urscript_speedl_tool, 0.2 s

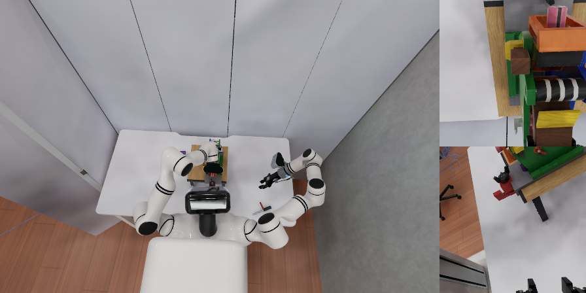R 241 1277 466, -62 77 -14, 29 39 87, 36. L -25 1192 642, 4 85 53, -100 0 7, 40. Camera 1465, 0 88 48, 100 0 0

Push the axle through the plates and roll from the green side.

speedl(in_tool([-0.254, 0.023, -0.024, 0.06, -0.38, -1.15]), a=5) # right
rq_move(88) # right
speedl(in_tool([0.000, 0.000, 0.000, 0.00, 0.00, 0.00]), a=5) # left
rq_move(255) # left
